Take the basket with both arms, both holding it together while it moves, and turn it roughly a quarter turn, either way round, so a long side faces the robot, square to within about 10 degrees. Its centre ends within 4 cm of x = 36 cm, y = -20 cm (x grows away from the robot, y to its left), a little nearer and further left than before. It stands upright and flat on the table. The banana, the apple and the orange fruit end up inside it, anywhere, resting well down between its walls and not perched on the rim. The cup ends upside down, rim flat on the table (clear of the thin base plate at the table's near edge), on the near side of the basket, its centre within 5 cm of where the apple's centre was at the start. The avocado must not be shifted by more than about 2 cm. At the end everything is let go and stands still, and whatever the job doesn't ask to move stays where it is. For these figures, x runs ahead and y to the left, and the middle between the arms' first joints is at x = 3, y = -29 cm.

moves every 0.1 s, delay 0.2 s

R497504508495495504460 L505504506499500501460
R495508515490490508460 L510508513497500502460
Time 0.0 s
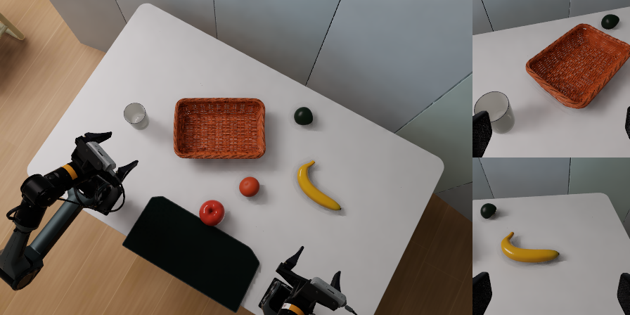C577 R555785244547549573583503445100 L429787317562556555569496428100

R493511521486487510475 L513510519496500503475
R492510523485487511494 L515509521496499502495
R491510525484487511500 L515509522496499502500
R491510526484488511500 L515510522496499502500
R491511528483488510500 L514510522495499501500
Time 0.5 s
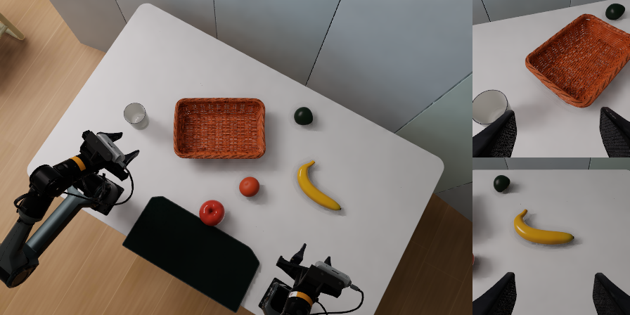C577 R553790250531566569589504456060 L432791322559562552569496428061

R491511529483488510500 L514511522495499501500
R490512531483488509500 L513511522495498501500
R489512534483487509500 L512511523495498502500
R488514536484488509500 L511512523495498502500
R489515538485488509500 L511512523495498502500
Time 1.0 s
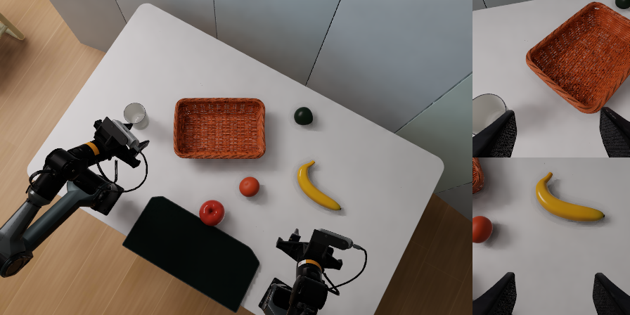C577 R549795261509585552595509469060 L437796329554569548570494429061

R488515539487489508500 L510511523495498502500
R488515539488490507500 L510511524495498502500
R488515539490491506500 L509510525495498502500
R489516539491492506500 L510509526495498502500
R489515540493492505500 L509509525495498502500
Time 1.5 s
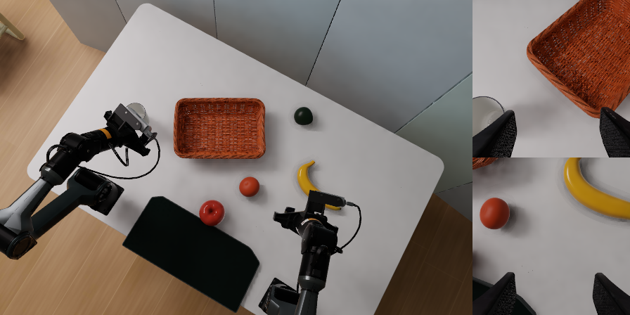C577 R544802275492595531597515479060 L441804337549577541571492430061

R488516540494493505500 L509510525495498503500
R488516540496493505500 L509511525494498503500
R488516540497494505500 L509512525494498503500
R488516540498494504500 L509513524493499503500
R488516540498494504500 L509513524493499502500
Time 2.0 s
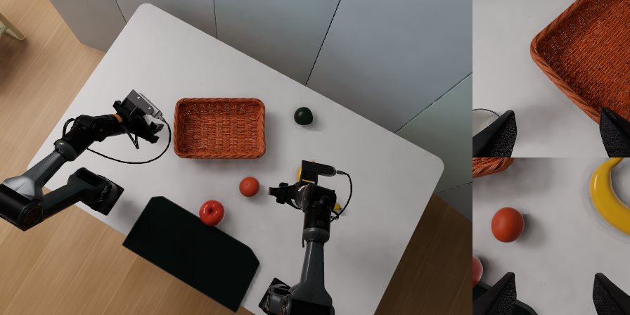C577 R540809290482597519597521486060 L444810344544584532572489432061

R488516539499494504500 L510514523492500501500
R487517539499495504500 L511515522492500501500
R487517539500495504500 L511515521491501501500
R487516539501496504500 L511515519490501501500
R488516540502496504500 L511516518489502501500
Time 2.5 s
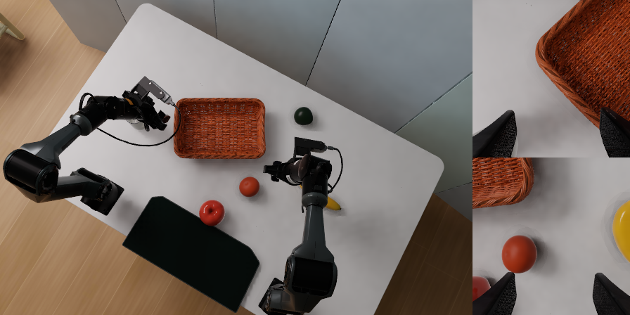C577 R536816306476596514596526491060 L447818353540589521572484433061

R487516540502496504500 L512516517488503500500
R488515537503496503500 L512514515489503499500
R489514532503496503500 L511512513490503499500
R491511527503497502500 L510509511492502499500
R493507518502498501500 L507505507495501499500
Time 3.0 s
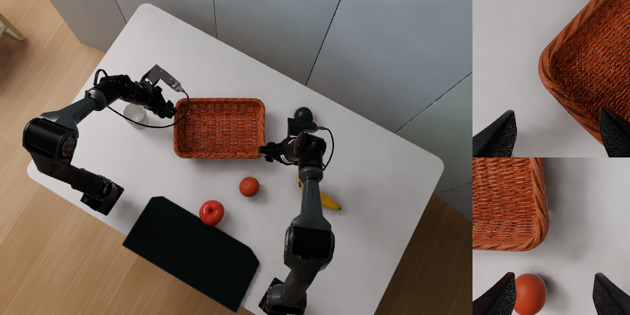C577 R532823321470595514595531494060 L451825360538592507570476433061

R494505515502498501500 L506503505495501498500
R494505514502498501500 L505503505495501498500
R495505514502498501500 L505503506496501498500
R495505513502498501500 L505502506496501498500
R495504512 L505502505496500498500
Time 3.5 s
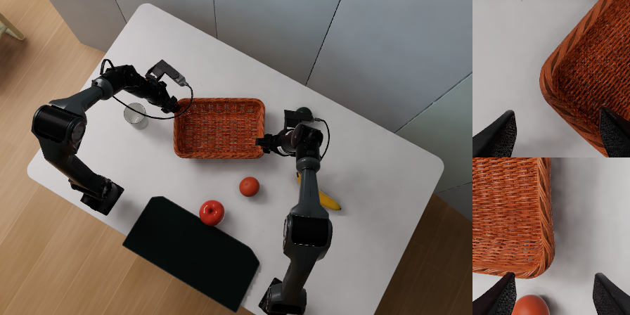C577 R530826327469594515595532496060 L453827363539592499568471432061

R495504511 L504502505496500498500
R495504511502498501500 L504502504497500499500
R495504510 L504501504497501499500
R496503508 L504500503
R497501505 L502500502
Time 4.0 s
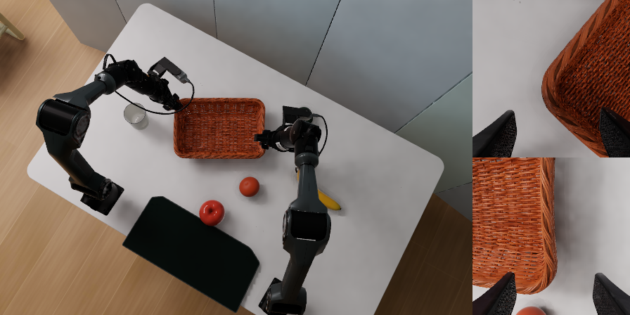C577 R529828331468593515594533497060 L455829364540592496567468433061

R498500504
R498500503
R497500503
R498501503
R498501503
R499500502
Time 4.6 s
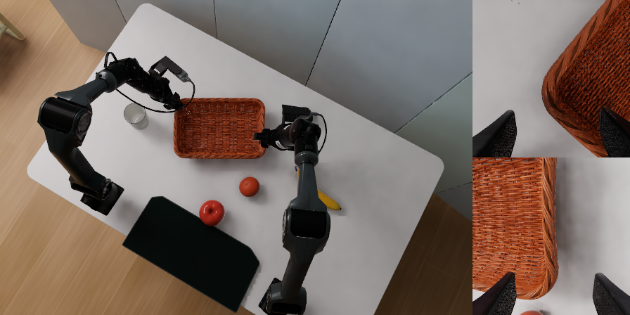C577 R528829332467593516594533498060 L455829365540592494566467433061

hold
hold
hold
R496509502 L504508500
R493517504 L507515500500499499500
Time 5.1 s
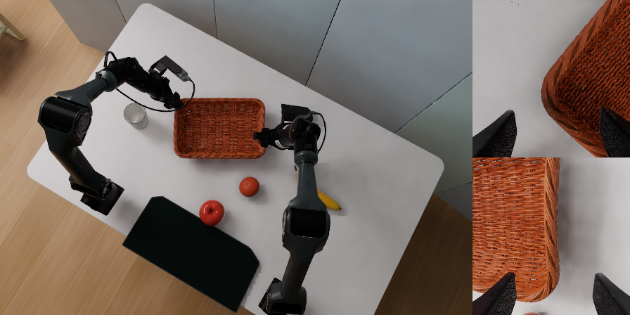C577 R528829332467593516594534499060 L455829365540591494566466433061

R491522506 L509520501
R491522504499499501500 L510521500
R493519502 L508518499
R494514502 L507515498
R496511503 L505513498
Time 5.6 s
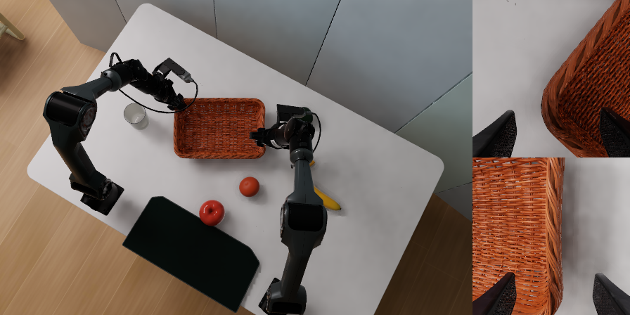C577 R525835334467593516594534500060 L458834365542591493566464434061

R496509503 L505512498
R497508502 L504511497
R497508502 L504510497
R497507502 L503509497
R498506501500500500495 L503508497501500501495
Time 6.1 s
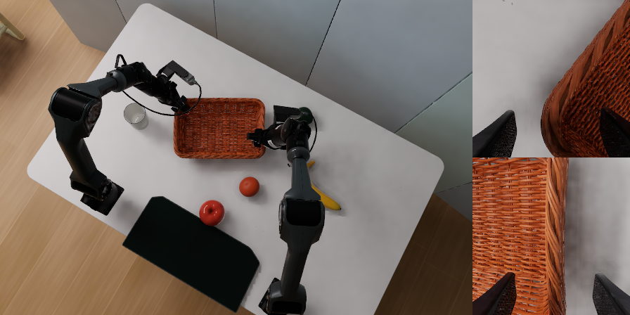C577 R523840335466593515594534500060 L460839365542591493566464434061

R498504501500500500495 L502508497501500501495
R499502501501500500492 L501506497501500501492
R500501500500500500492 L501505497501500501492
R500501500500500500492 L500503497500500501492
R500501499500500500492 L500503497500500501492
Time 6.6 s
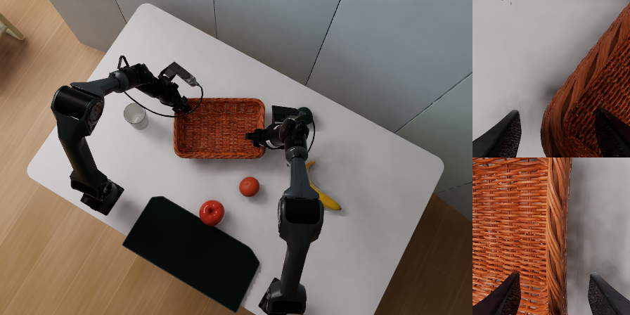C577 R522842336466593516594534500051 L461841365542591494567465434052

R500501498500500500492 L500503497500500500492
R500501499500500500492 L500503497501500501492
R500501498499500500492 L500502497500500501492
R500501497499500500492 L500501498500500500492
R500501498499500500492 L500500499500500500492
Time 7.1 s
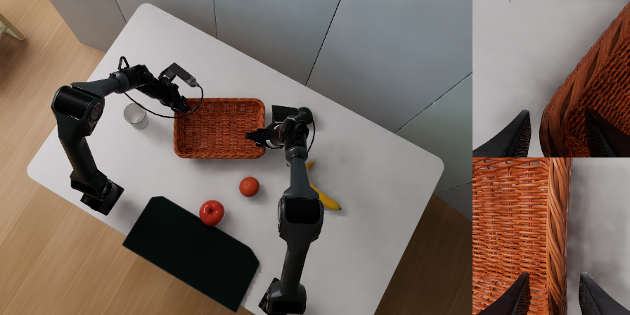C577 R522842336466593517594534500037 L461841365542591494567465434037

R500501498499500500492 L500500500500500500492
R500501498499500500492 L500500500500500500492
R500500498499500500492 L500500500500500500492
R500500498499500500492 L500500500500500500492
R500500499499500500492 L500500500500501500492
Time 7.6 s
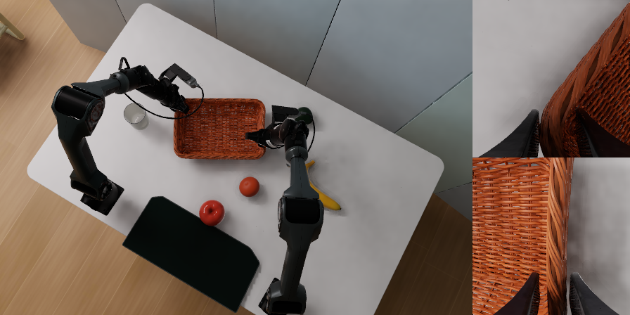C577 R522842336466593517594534500022 L461841365541591494567465434024

R501500499500500500492 L500500500501502500495
R502500500500500500494 L500500500501502500495
R502500500500500500495 L500500500501502500506
R501492498500502500495 L500491502501504500500
R499483496500504500506 L501482504501506500500
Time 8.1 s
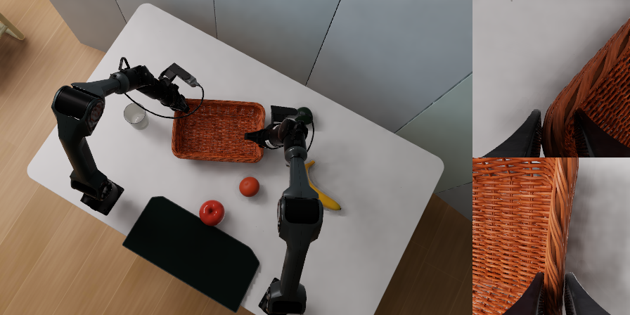C577 R522842336466593516594534501015 L461841365542591495568465436022

R495482491500510500500 L503481510501511500500
R492483488501514500500 L505482515501516500500
R487489485501518500500 L507487520502520500500
R484494484501520499500 L508492521501521500500
R483496485501520499500 L509496519501521501500
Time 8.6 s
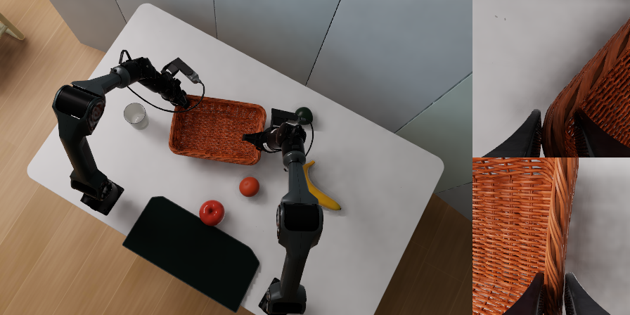C577 R520838332467593518593535489015 L463837368541591490560465428022

R483497487502519499500 L508496517501520501500
R489496493503513499500 L505496512500514501500
R492499496503510499500 L504499509500511500500
R495501497502507499500 L504502507500508500500
R497501499502506499500 L503502505500507500500
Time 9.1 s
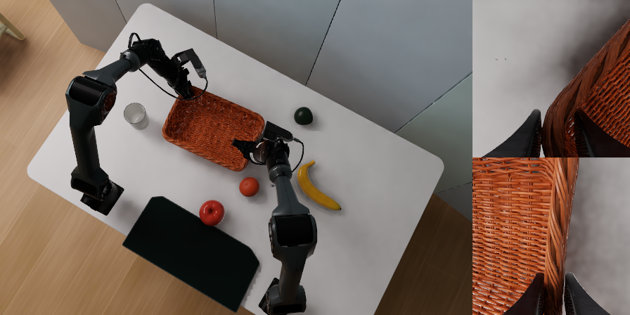C577 R512838325473593525587534466015 L467837375537591481540466415022

R499501500502503499500 L501503503500504501500
R501502502503502499500 L499503502
R502504503 L498504502
R502504504 L498505502
R502503504502500499508 L498504503501501500508
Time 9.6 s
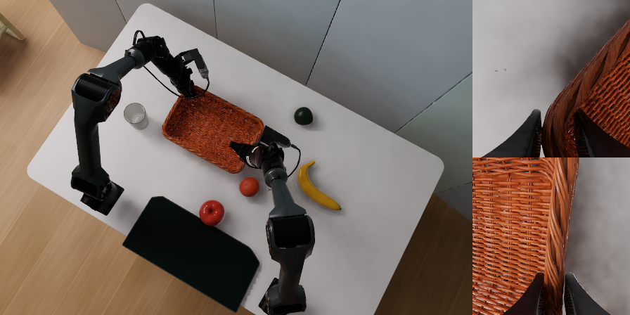C577 R511840324475593526585534460015 L468840376536591478535465413022

R502502505 L498503503
R501501505502500499514 L498502503501501500514
R501501505 L498502503
R501501505502500500520 L498502503500499501519
R502501505502500500513 L498501504499497501513
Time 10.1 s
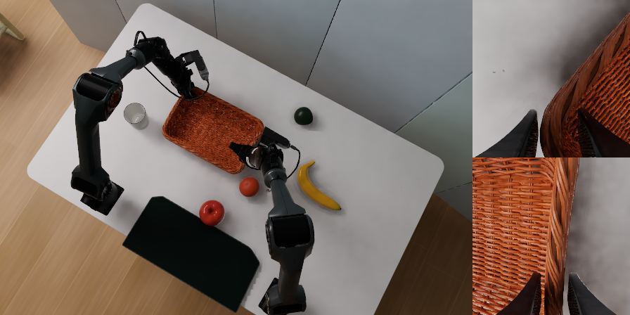C577 R511842323476593526585533460024 L468841376536591477531466412031

R502500505502500499506 L498500504499496501506
R501500503 L499499504499496500500
R500500502 L499499503500497500500
R501500502 L500499502
hold
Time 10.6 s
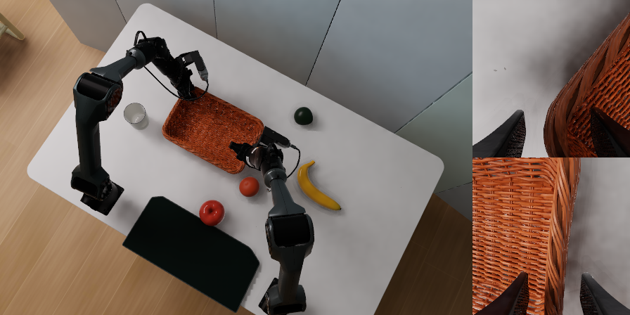C577 R511842324476593528586534461040 L467842376535591477532466412047

hold
hold
hold
R504488496501499500500 L495487502
R507476491 L489475504
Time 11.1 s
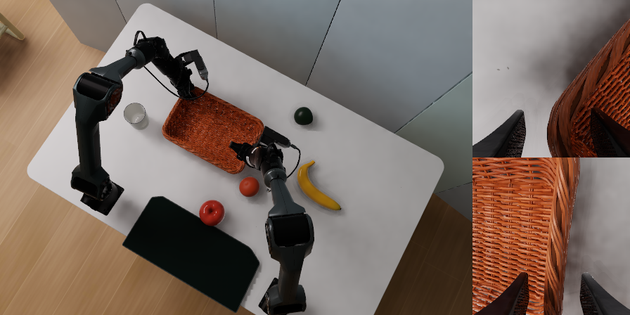C577 R511842324476593528586533461040 L467842376535591478533466412047

R514474487500494498530 L481470500502500500540
R519477483500490496530 L476469495503501500540
R524487480500485494517 L472476488504501500538
R526494478500481492500 L468482481504502500519
R528499478500478491500 L466487477506502500507
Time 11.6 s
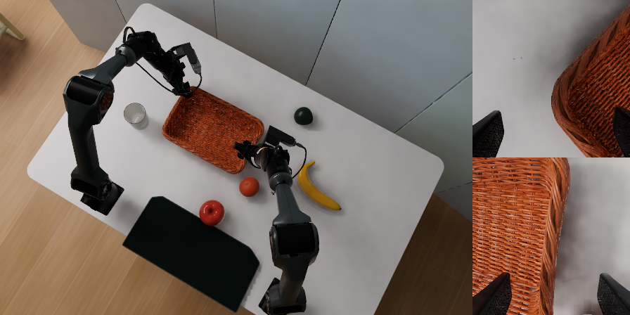C577 R516835322477593529588533466069 L462833378537591483535469411087

R529500478500477491500 L466489479508502499500
R530501478500476491500 L466490480509501499500
R530501478501476490500 L466491480509501499500
R529501479501476490500 L467492480509501498500
R529501479501476490500 L467494479509501498500
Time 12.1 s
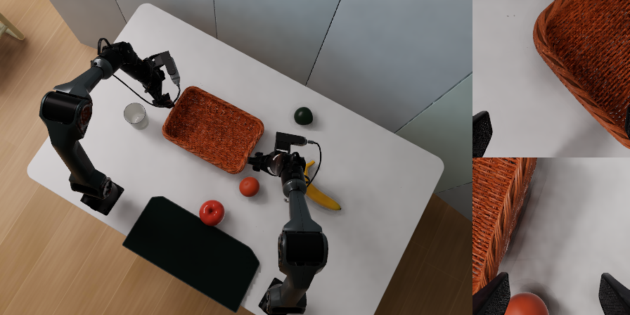C577 R528835316480595524597522493070 L448826370537592490534477409099

R530501480501476491500 L467496478510501498500
R530501480501476491500 L467497478510501498500
R529502480501476491500 L467499478509501498500
R529501480501476490500 L467500479509501498500
R529501480501476490500 L467501479509501498500
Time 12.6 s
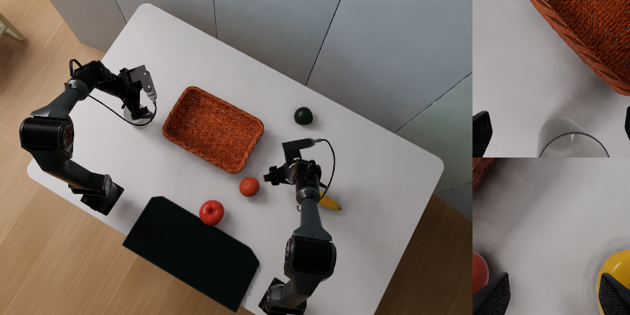C577 R541836309485597521597510524070 L434823361539592503533489406099

R528501482502477491500 L468502479509501499500
R520500488502483493500 L479502484507502499500
R518500489502485494500 L491502491504502499500
R518499489501485494500 L499501496
R518499489501485494500 L501500497
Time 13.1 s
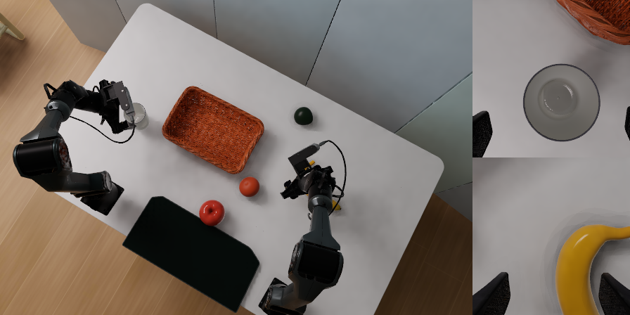C577 R552837302490598519587499550070 L421823354541590513532499405099

R512499492501489496500 L501501497
R509499493501491496500 L501501497
R508499493501492497500 L502501497
R509499493501492497500 L501500498
R509499493501493497500
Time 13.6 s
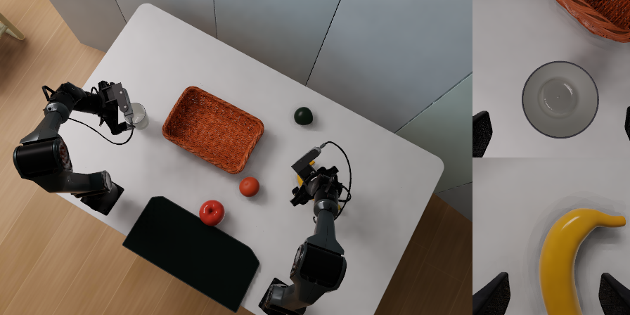C577 R557837300493598519578494563070 L421824354541590514532500405099

R508499494501493497500
R507499494501493497500
R507498494501493497500
R504498495501495498500
R502498496500497499500
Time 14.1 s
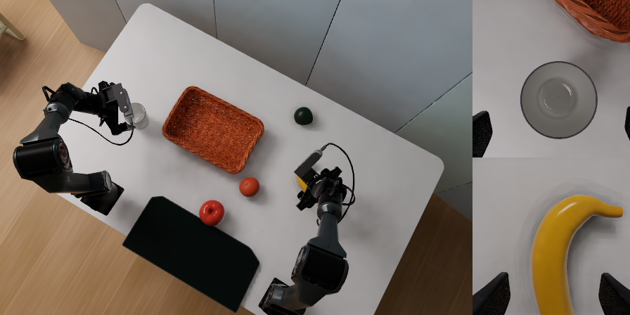C577 R561838298495598519572491569070 L421824354542590514532500405099

R500498497
R500498497
R499498498
R499498498
R499499498
R499500497
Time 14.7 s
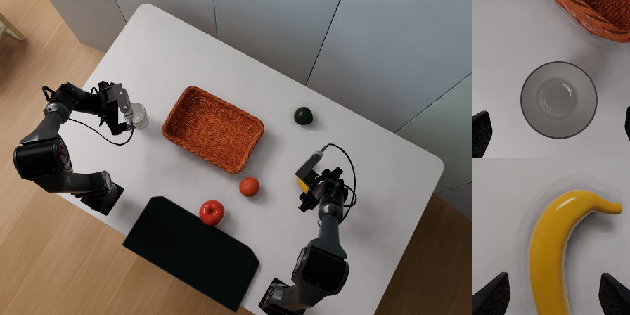C577 R562837298495598519570489571070 L421824354542590514532500405099

R499500497
R499500498
hold
hold
hold
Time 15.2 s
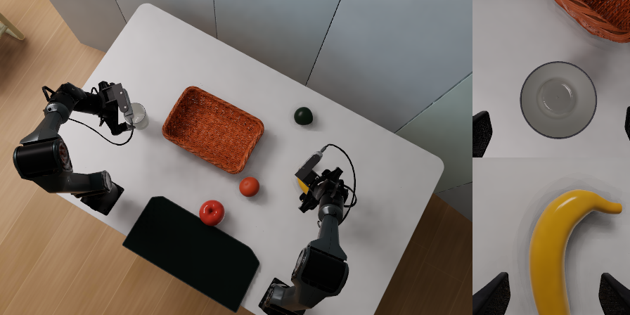C577 R562837297495598519569489572070 L421823354542590514532500405099

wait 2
R500511500
R500519500
R500522501
R501523502
R501519503
R501517503501500501500
R500514502
